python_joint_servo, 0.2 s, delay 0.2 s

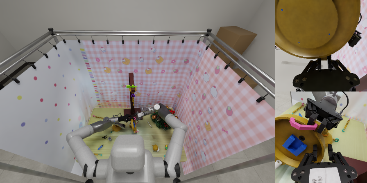R joints 85 28 -114 -55 82 -31 73, 458 1 186, -27 92 -27, 93 33 19, 24. L joints -75 46 108 -83 78 26 57, 431 17 240, 6 -98 20, 97 2 -23, 12. Camera -113 -31 1173, 69 0 -72, 0 -100 1
right.servo_j([1.491, 0.490, -1.986, -0.965, 1.424, -0.540, 1.266])
right.gripper.move(0.024)
left.servo_j([-1.311, 0.794, 1.889, -1.445, 1.361, 0.458, 1.001])
left.gripper.move(0.012)

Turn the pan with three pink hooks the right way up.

right.servo_j([1.497, 0.487, -1.992, -0.979, 1.417, -0.544, 1.243])
right.gripper.move(0.000)
left.gripper.move(0.000)
